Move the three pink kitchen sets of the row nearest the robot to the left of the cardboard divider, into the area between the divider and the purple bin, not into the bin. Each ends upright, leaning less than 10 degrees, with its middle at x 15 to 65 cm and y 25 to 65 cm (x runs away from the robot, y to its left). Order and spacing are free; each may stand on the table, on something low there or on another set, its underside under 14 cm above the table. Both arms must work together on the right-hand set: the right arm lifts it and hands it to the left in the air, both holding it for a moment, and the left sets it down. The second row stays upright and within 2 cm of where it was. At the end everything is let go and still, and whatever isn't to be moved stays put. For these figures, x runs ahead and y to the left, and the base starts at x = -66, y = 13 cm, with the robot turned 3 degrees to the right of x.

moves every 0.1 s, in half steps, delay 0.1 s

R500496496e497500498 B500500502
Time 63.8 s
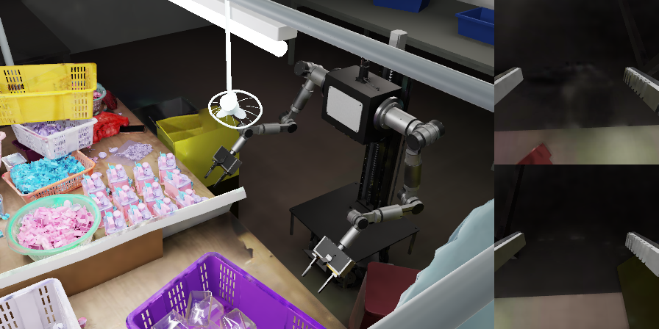C535 R443860727438568461449503586093e549817796 L551869567436567462448499586092e665819628 E500536

R493480491498498499500e486496496
R496462475496490495500e472492493
R498442460493486491500e457488486
R504424446493480491500e447482483
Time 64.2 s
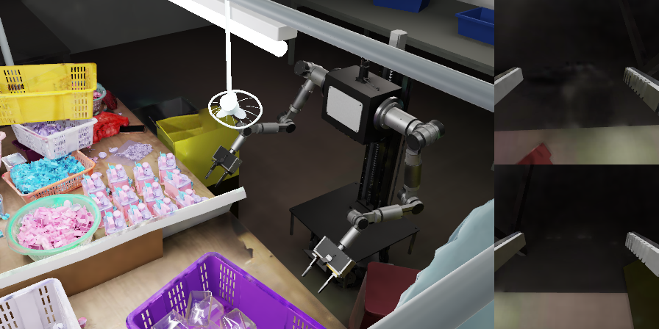C535 R444854721445570455443508582093e544815794 L552869567436567462448499585092e665819628 E500536

R513406438492474493500e439478481
R525392434492468493500e436472479
R539378435494460494500e430464477
R552368443495454497500e428458476
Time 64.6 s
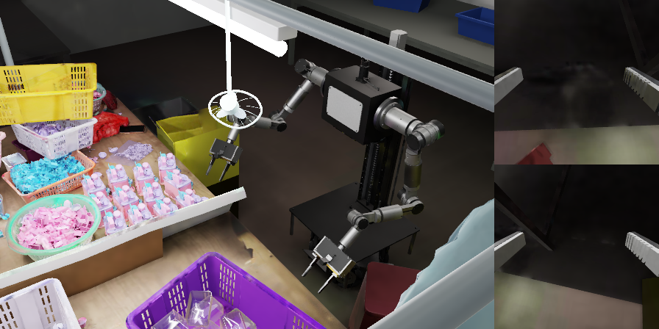C535 R450836707460571442427514567093e533811789 L552869567436567462448499585092e665819628 E500536

R566364455496452500500e430454477
R574366469498450503500e433450479
R581372485500446507500e435446480
R581384504501448510500e442446484
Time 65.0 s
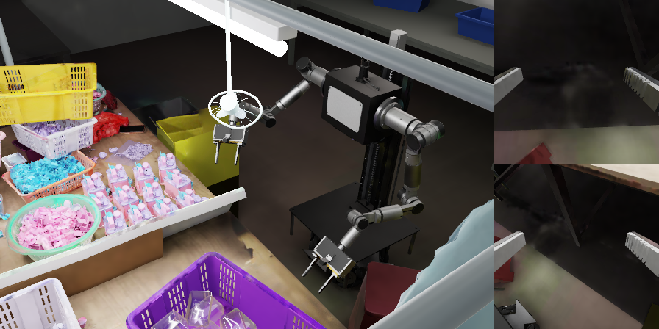C535 R470805697490570429405515528093e517799784 L552869567436567462448499585092e665819628 E500536

R579398519503452511500e449446488
R569414529505456515500e455448490
R559430535505460515500e463454492
R547446535505468512500e469460493
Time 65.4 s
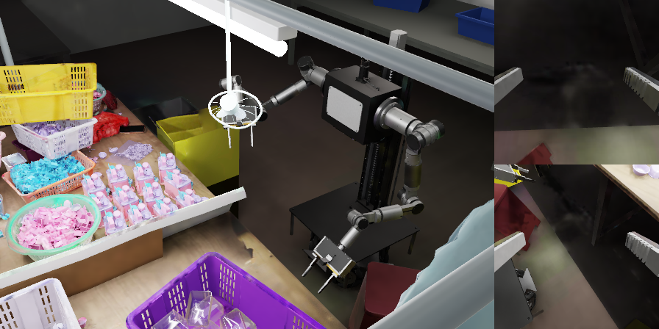C535 R485788701507572431400506496093e508790781 L552869567436567462448499585092e665819629 E500536

R531462530504478509500e479470497
R512478519501490505500e487482499
R500492507e495494501
R496496502
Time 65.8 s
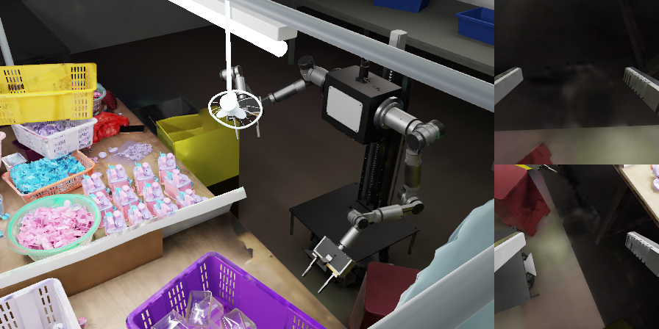C535 R491781706513574434402500481093e504784780 L552869567436567462448499585092e665819629 E500536

R494496503
R494498503
R495498501
R495498501
R496500502
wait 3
L498498499e497500498
L489494496503500499500e487500490
L475486495505502499500e473498479
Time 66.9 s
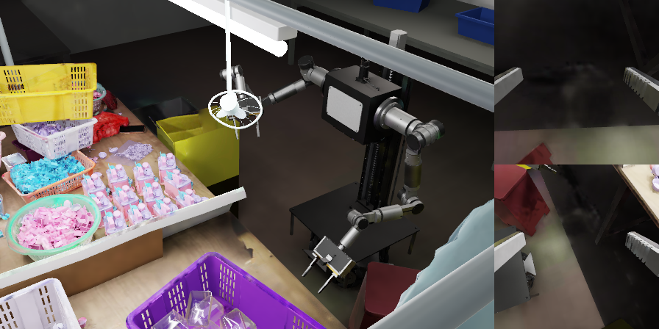C535 R491781706513574434402500482093e504784780 L551870567437568463448498585092e663819627 E500536

L464476495508504498500e462496470
L453466498511508497500e449492461
L442452500514512496500e440486453
L434440510515516497500e429480447
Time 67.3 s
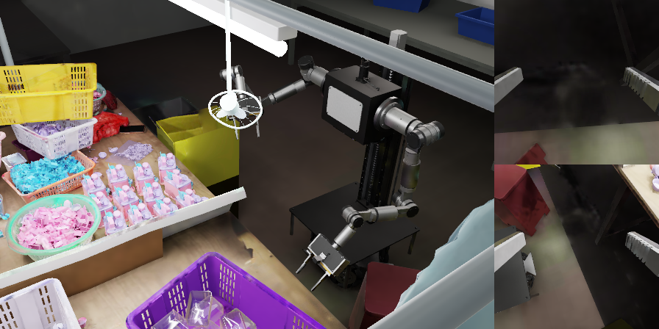C535 R491781706513574434402500482093e504784780 L542862567436572472453492588092e654817620 E500536

L429424518517520499500e425472442
L431408531517526499500e422462440
L431388543514534499500e419452436
L438372554513540501500e418442435
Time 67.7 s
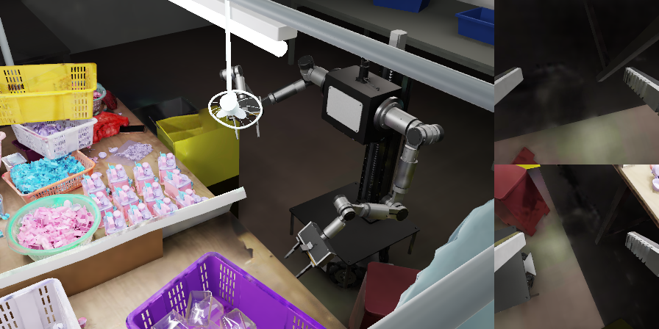C535 R491781706513574434402500482093e504784780 L529847573434575491468483593092e640811609 E500536

L451358564511546502500e419432436
L469346572508552502500e423422438
L486336578503558502500e428414441
L507334579500560504500e435408445
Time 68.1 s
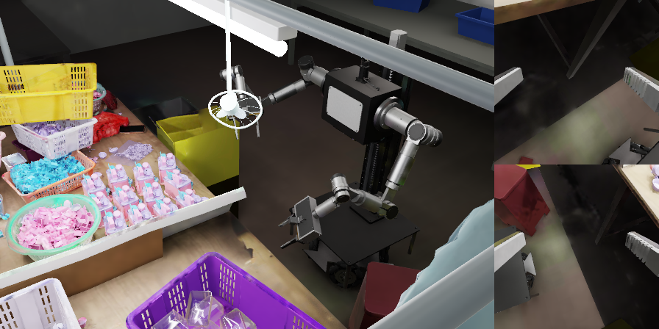C535 R491781706513574434402500482093e504784780 L521817587436574521503476597092e624796596 E500536

L528336575496560507500e445406451
L547346570490562508500e454406456
L561356562488562509500e462406462
L570370551486558508500e470408468
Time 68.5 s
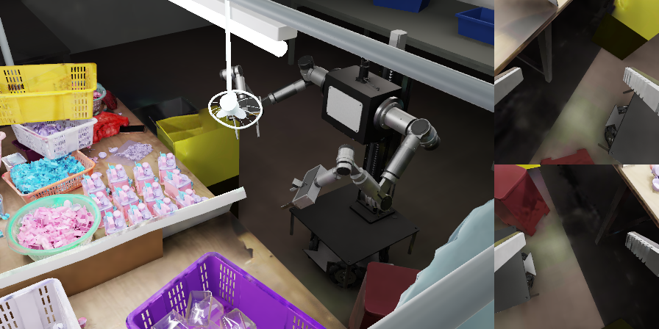C535 R491781706513574434402500482093e504784780 L528784603449573545548481586092e613777586 E500536

L574388539483552509500e478414475
L573404529483548509500e484424479
L568422519484542507500e489434484
L556440512487532506500e493448489
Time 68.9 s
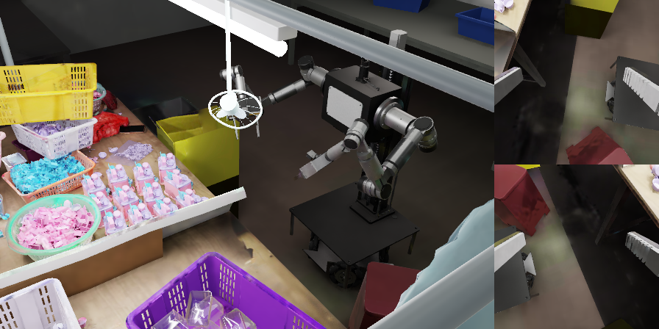C535 R491781706513574434402500482093e504784780 L545760612465577553580495560092e608759581 E500536

L542460508490522506500e498464492
L526478504494514503500e499478495
L509492501e498490499
hold
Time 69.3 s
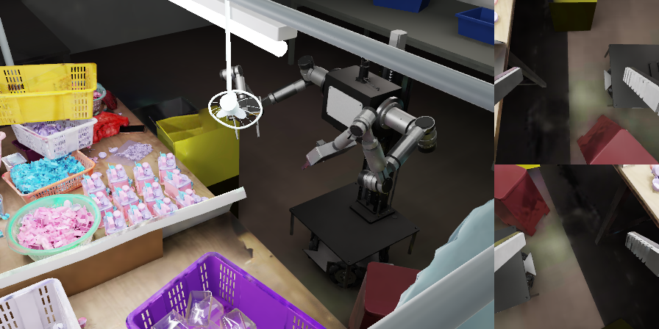C535 R491781706513574434402500482093e504784780 L551754613469579553586500551092e607753579 E500536

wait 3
B505498500
B509496500
B514495500
B517494500
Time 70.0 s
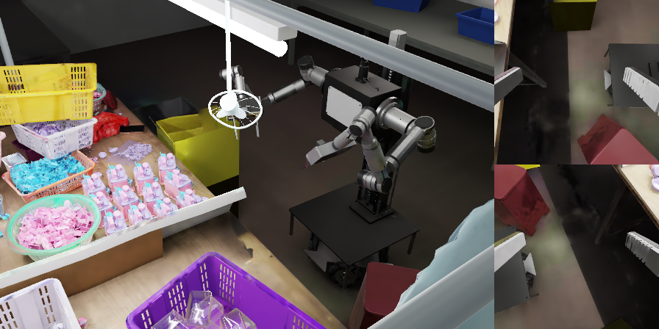C535 R489781706513574434402500482093e502784780 L549754612469579553586499551092e606753579 E500536

B517493500
B517493500
B517493500
B517493500
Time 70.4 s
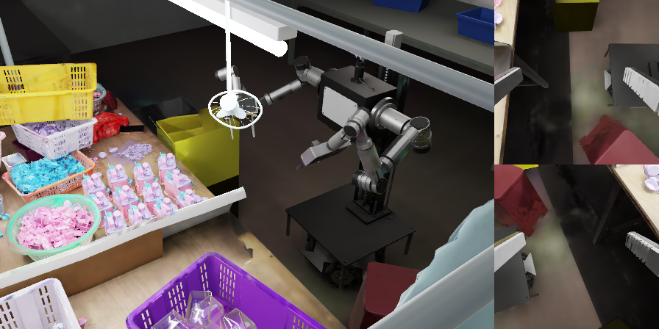C535 R485781705513574434402500482093e498784779 L545754612469579553586500551092e601753578 E500536

B517493500
B517493500
B517493500
B517494500
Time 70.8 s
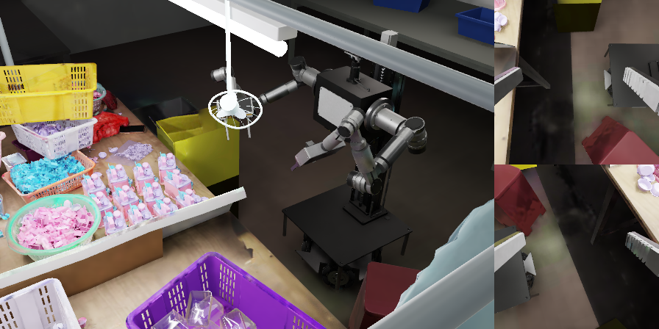C535 R480781704513574434402500482093e492784778 L539754611469579553586500551092e596753577 E500536

B517494500
B517494500
B517493500
B517493500
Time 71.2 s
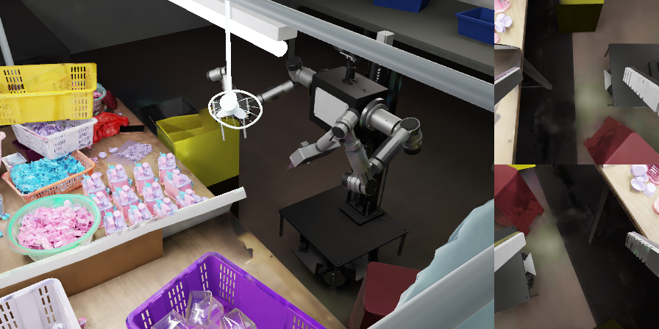C535 R475781703513574434402500482093e488784777 L535754610469579553586500551092e592753577 E500536

B517493500
B517493500
B517493500
B517493500
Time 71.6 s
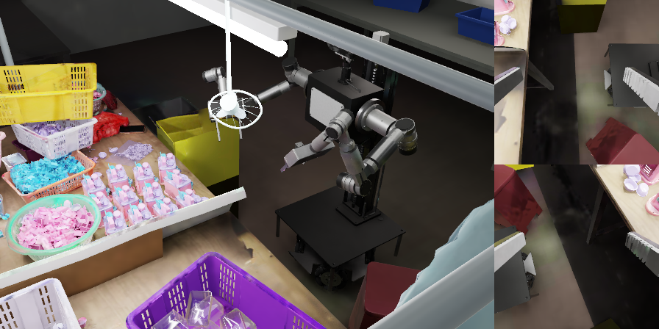C535 R470781702513574434402500482093e482784776 L530754609469579553586500551092e586753576 E500536

B517493500
B517493500
B517493500
B517493500
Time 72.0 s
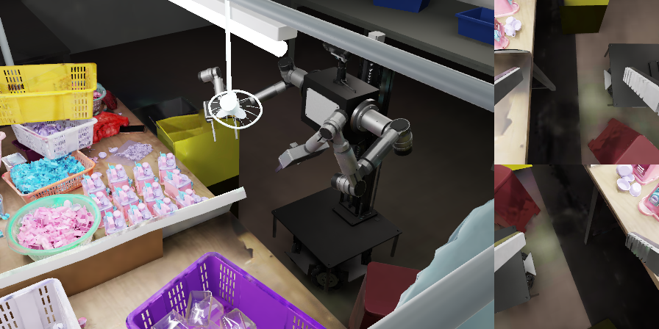C535 R465781701513574434402500482093e477784775 L525754608469579553586500551092e581753575 E500536

B517494500
B517494500
B517494500
B517493500
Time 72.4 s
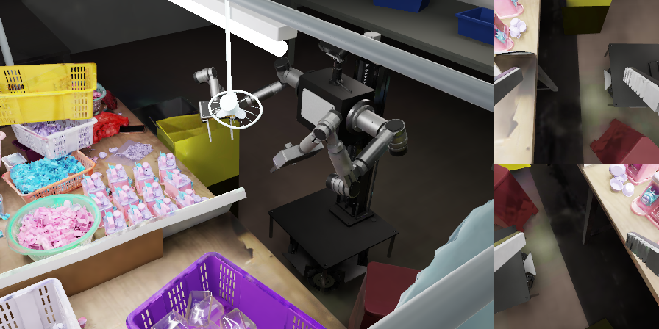C535 R460781700513574434402500482093e473784774 L520754607469579553586500551092e577753574 E500536

B517493500
B518493500
B518493500
B518493500
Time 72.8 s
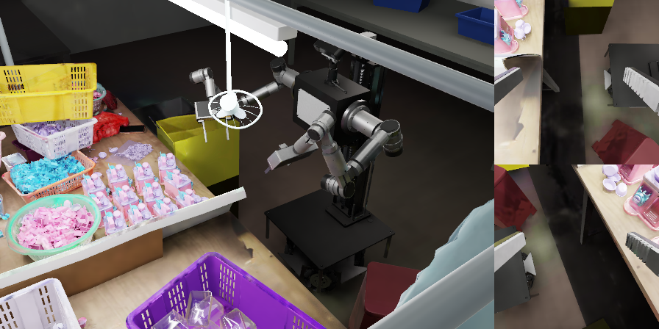C535 R455781699513574434402500482093e468784773 L515754606469579553586500551092e571753573 E500536

B517493500
B517493500
B517493500
B517493500
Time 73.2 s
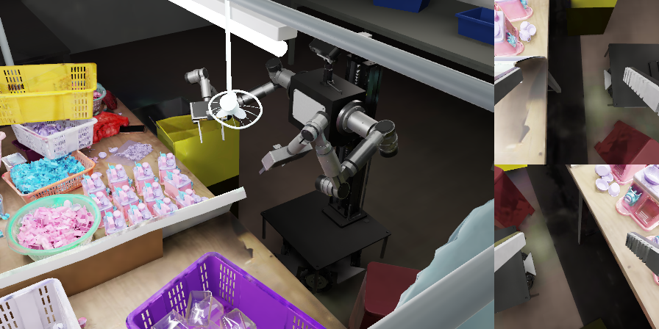C535 R450781699513574434402500482093e463784773 L510754605469579553586500551092e567753572 E500536

B517493500
B517493500
B517494500
B517494500
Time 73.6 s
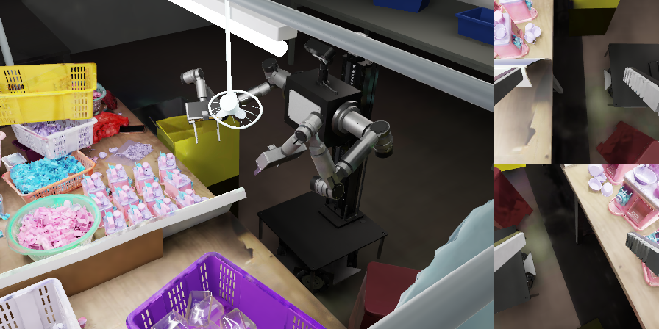C535 R446781698513574434402500482093e458784772 L505754605469579553586500551092e562753571 E500536

B517494500
B517493500
B517493500
B517493500
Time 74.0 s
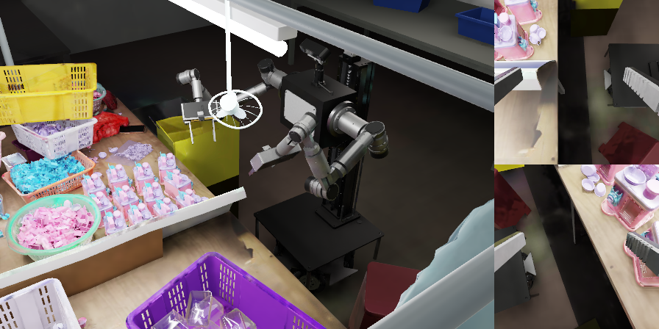C535 R441781697513574434402500482093e453784771 L501754603469579553586500551092e557753570 E500536

B517493500
B517493500
B517493500
B517493500
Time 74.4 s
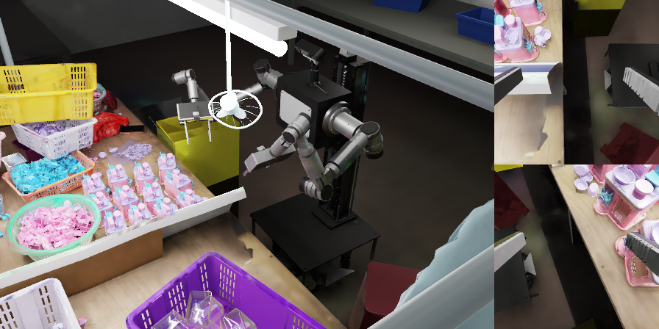C535 R436781696513574434402500482093e448784770 L496754603469579553586500551092e552753569 E500536

B517493500
B517493500
B517493500
B517494500
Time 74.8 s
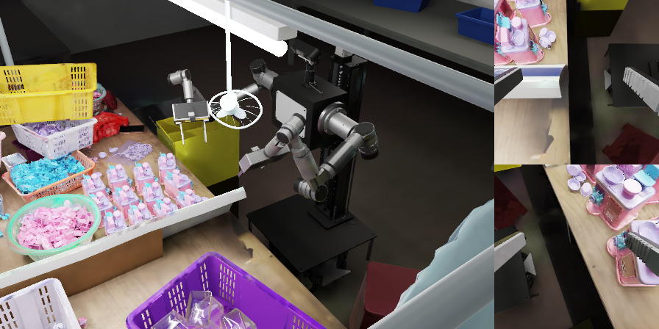C535 R430781695513574434402500482093e443784769 L490754602469579553586500551092e546753568 E500536

B517494500
B517494500
B517493500
B517493500
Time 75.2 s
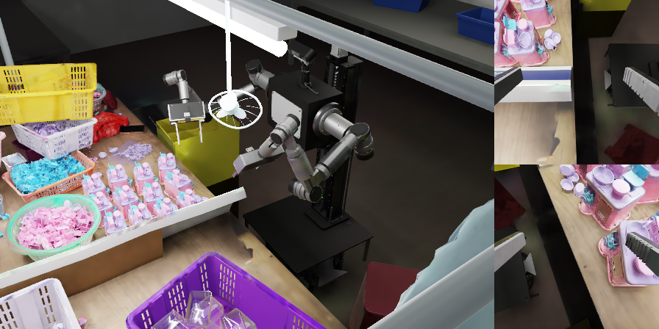C535 R426781694513574434402500482093e439784768 L486754601469579553586500551092e542753568 E500536

B517493500
B517493500
B517493500
B517493500
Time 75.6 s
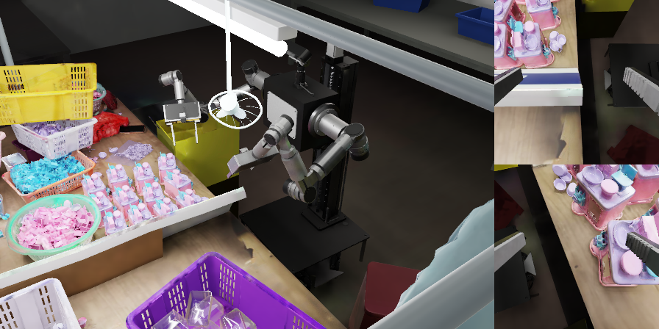C535 R420781693513574434402500482093e433784767 L480754600469579553586500551092e537753567 E500536

B517493500
B517493500
B517493500
B517493500
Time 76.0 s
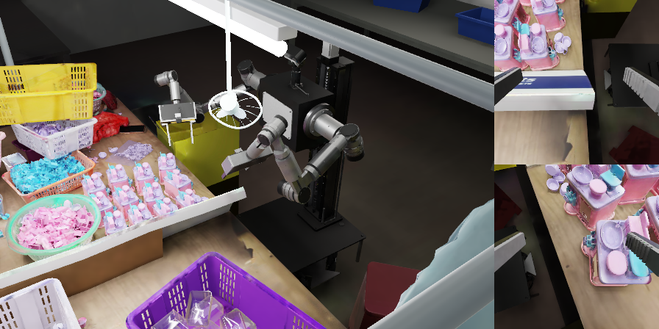C535 R416781692513574434402500482093e429784766 L476754599469579553586500551092e532753566 E500536

B517494500
B517494500
B517494500
B517493500
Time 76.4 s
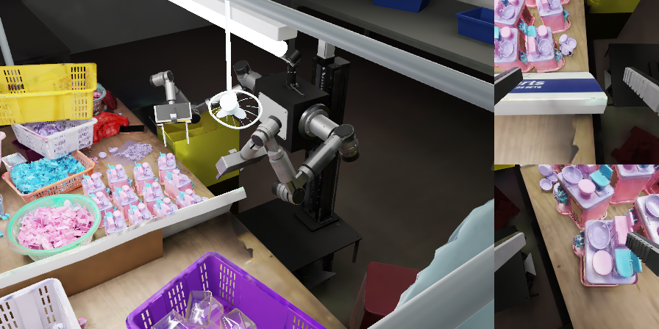C535 R411781692513574434402500482093e424784766 L471754598469579553586500551092e527753565 E500536

B517493500
B517493500
B517493500
B517493500
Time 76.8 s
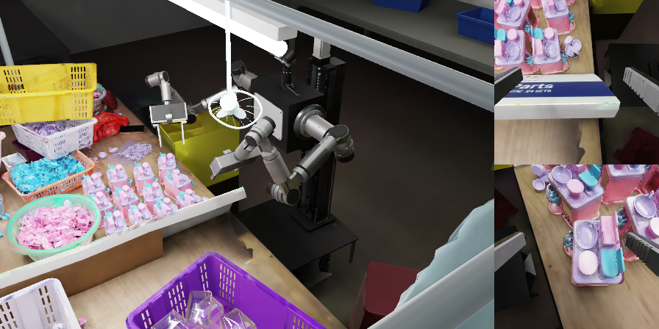C535 R406781691513574434402500482093e419784765 L466754597469579553586500551092e522753564 E500536

B517493500
B518493500
B518493500
B518493500
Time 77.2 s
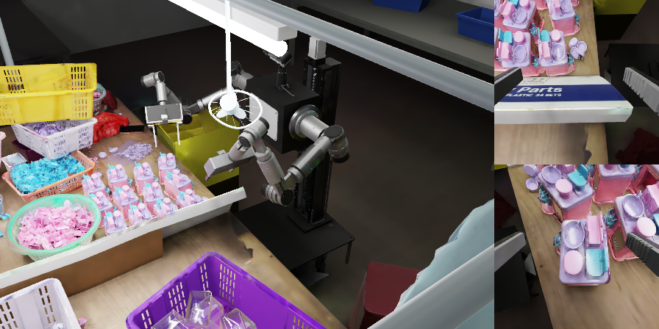C535 R401781690513574434402500482093e414784764 L461754596469579553586500551092e517753563 E500536

B517493500
B512495500
B507497500
hold
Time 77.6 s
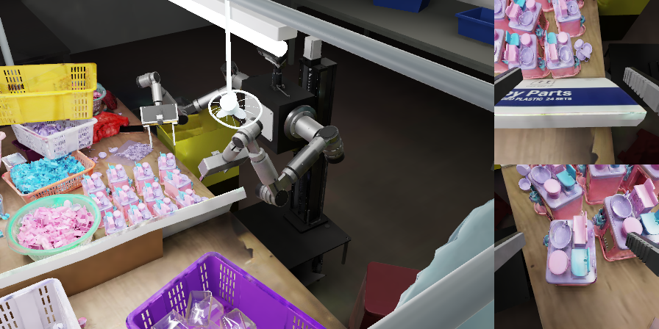C535 R397781689513574434402500482093e409784763 L457754596469579553586500551092e513753562 E500536

hold
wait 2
R504510505e503508506
R513530513500498500500e513524522
R516536516e516528524
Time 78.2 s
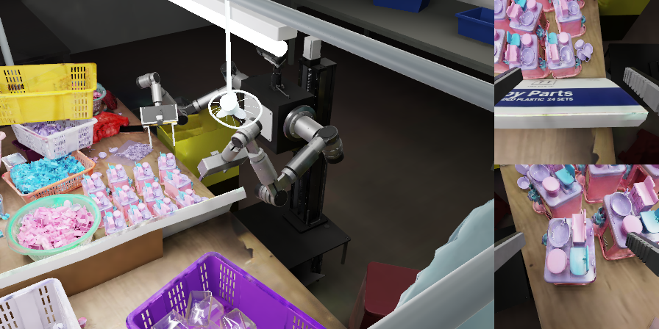C535 R397783690513574434402500482093e409785764 L456754596469579553586500551092e513753562 E500536

R508520510e509514512
R502506501
hold
hold
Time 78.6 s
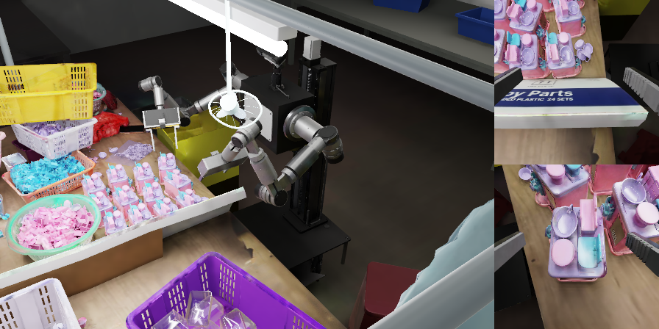C535 R399787691513574434402501481093e412790767 L456754596469579553586500551092e513753562 E500536

hold
R498532499e512518512
R498592496e541554536
R502608501e550560541
R502558504e526530522
R499512502
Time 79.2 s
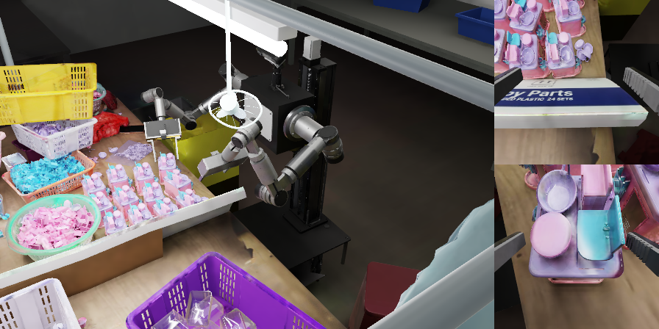C535 R399802691514574434402501481093e418798772 L456754596469579553586500551092e513753562 E500536

hold
hold
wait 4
R500500500500498500460
R500500500500498500460
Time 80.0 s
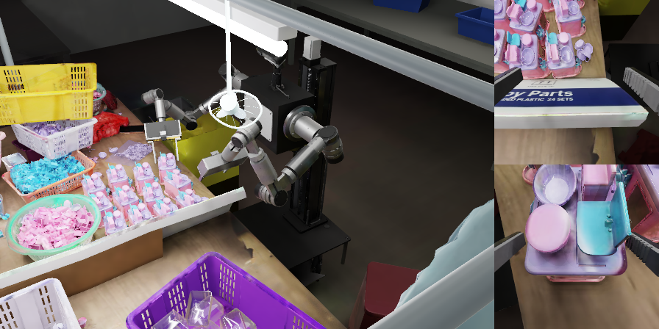C535 R398803691513574434402501481088e419798773 L456754596469579553586500551092e512753562 E500536

R500500500500500500460
R500500500500500500460
R500502500500500500460
R500502500500500500460
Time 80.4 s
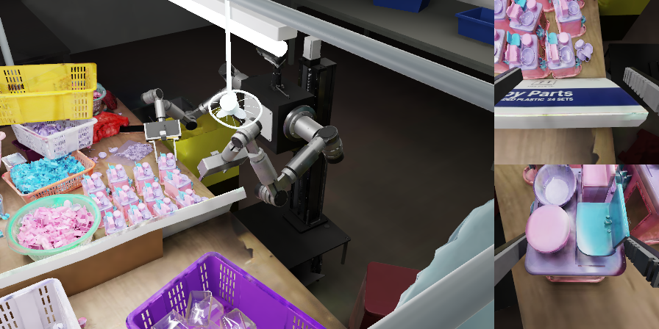C535 R398803691514574434402500480077e419798773 L456754596469579553586500551092e512753562 E500536

R500488500
R500476500
R500472500
R501472498
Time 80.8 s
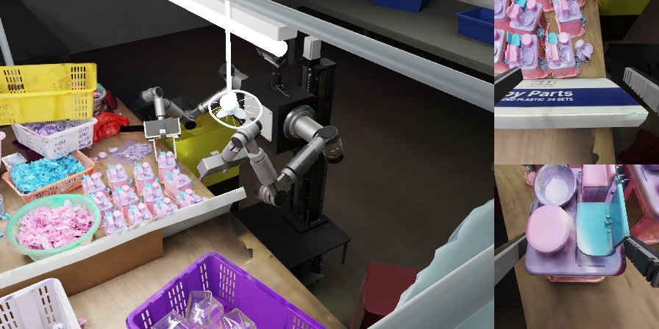C535 R398800692514575435402501481077e417796772 L456754596469579553586500551092e512753562 E500536

R500470500
R500470500
R498472499
R500478500
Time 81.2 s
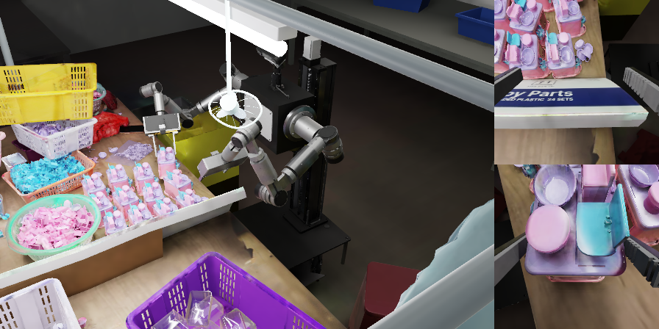C535 R398793692513575435402500481077e414793770 L456754596469579553586500551092e512753562 E500536

R501478498
R501474498
R502470497
R502472497
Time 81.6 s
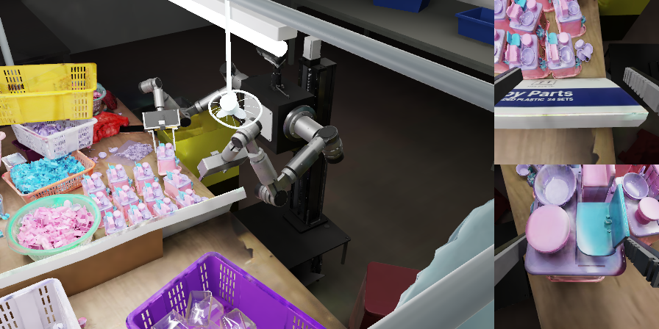C535 R398788691513575435402500481077e412789767 L456754596469579553586500551092e512753562 E500536

R501482498
R501482498
R503476495500498500490
R504472493e494480471
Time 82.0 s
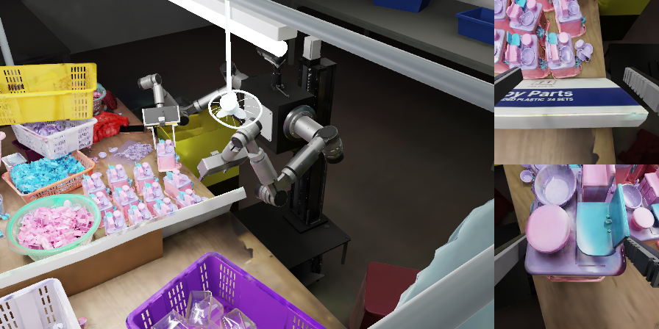C535 R399783691513575435402500480077e410786764 L456754596469579553586500551092e512753562 E500536

R503472495500498500490e495480469
R502482497
R503482495500496500490
R504478493500494500490
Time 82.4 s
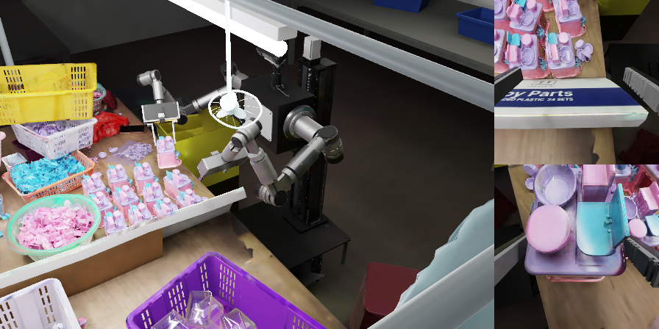C535 R399779690515575435402501478077e408782760 L456754596469579553586500551092e512753562 E500536

R504474493
R504472493500494500490
R507472492500494500490
R507474492500494500490
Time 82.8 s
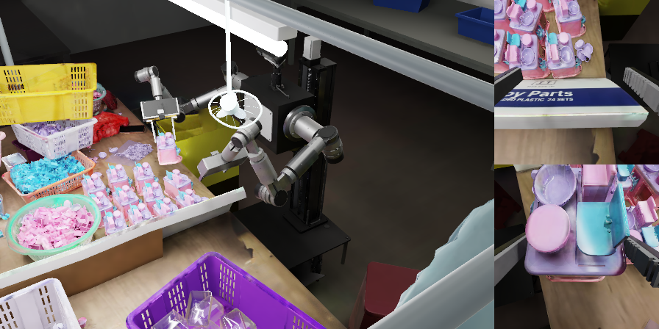C535 R400773689517575436403500474077e406778757 L456754596469579553586500551092e512753562 E500536

R504478493
R504476493499496502490
R504474493500494500490
R504472493500494500490
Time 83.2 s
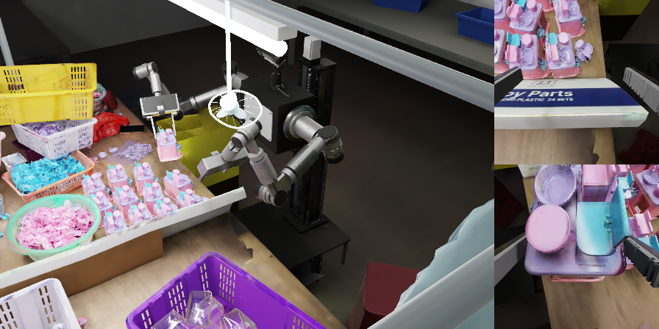C535 R401767687520574436404501471077e406773753 L456754596469579553586500551092e513753562 E500536

R506472494500494500490
R512474488499494497490
R505470491500494500490
R503474495
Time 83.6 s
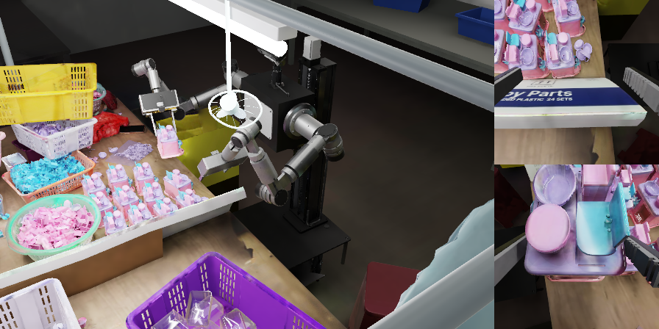C535 R402763686522575437406501467077e408768746 L456754596469579553586499551092e513752563 E500536

R505474496500496500490e497472510
R506474494500494500490e497472510 L500506500
R504470493 L500508500
R504470493500496500490 L500510500
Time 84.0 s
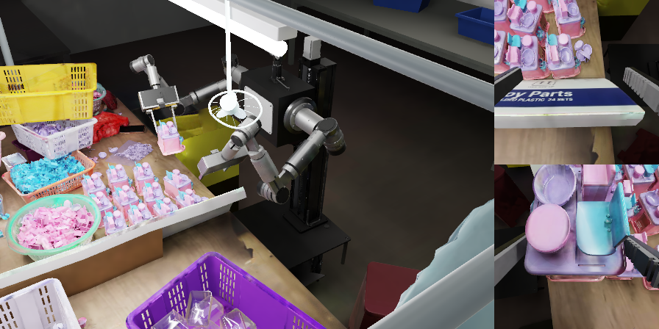C535 R404758685524575438407501464077e408762746 L456753596469579553586499551092e514750563 E500536

R504470493500494500490 L502512501
R505470491500494500490 L502512501
R504476493500494500490 L500510500
R504476493 L500512500
